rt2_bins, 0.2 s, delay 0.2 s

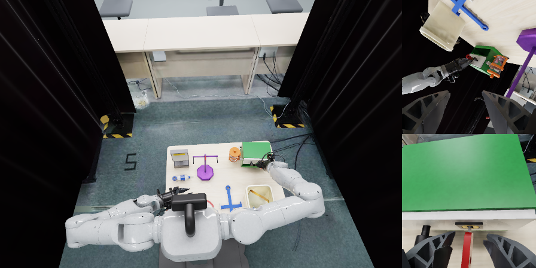R 441 -459 127, 59 7 -81, -10 -98 -16, 41. L 251 23 223, 33 -92 -21, 79 39 -48, 41. Camera -155 -43 1414, 56 -1 -83, -5 -100 -2

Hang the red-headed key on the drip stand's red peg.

0 129 129 129 127 128 128 119 128 128 128 128 128 128 118
